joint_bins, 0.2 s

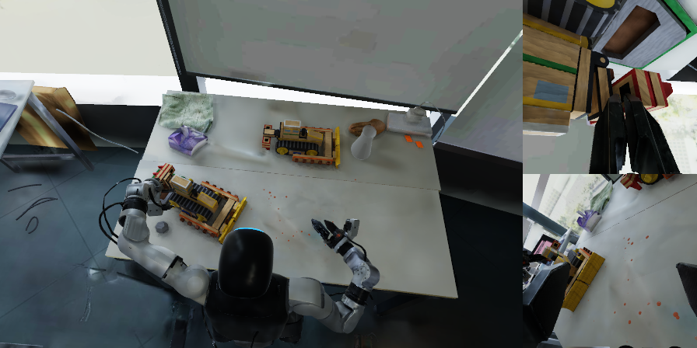R joints 4 -35 -42 -15 77 70 33, 260 -210 113, 78 61 -16, 31 -59 -74, 81. L joints -122 85 -134 24 60 -42 2, 354 343 130, 57 6 -82, -12 99 -1, 0. Camera -153 -39 1107, 51 3 -86, 7 -100 0

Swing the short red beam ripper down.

128 128 128 128 128 128 128 255 141 119 126 147 131 133 146 0
